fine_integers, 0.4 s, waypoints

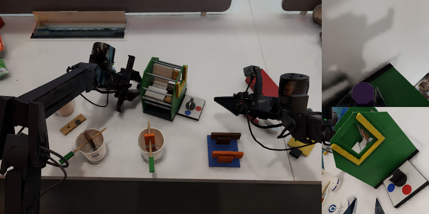R 448 -115 110, 38 88 -28, 56 -46 -69, 16. L 551 110 35, 39 -57 -72, 74 -26 62, 18. Camera 8 8 711, 57 5 -82, 4 -100 -4
44772,-11461,11002,-19033,-3441,-8072,1645,55065,11038,3459,20359,12249,586,1798

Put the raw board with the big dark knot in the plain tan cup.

43433,-14583,12286,-20382,-6088,-10698,2382,54714,11027,3404,20335,12385,458,4228
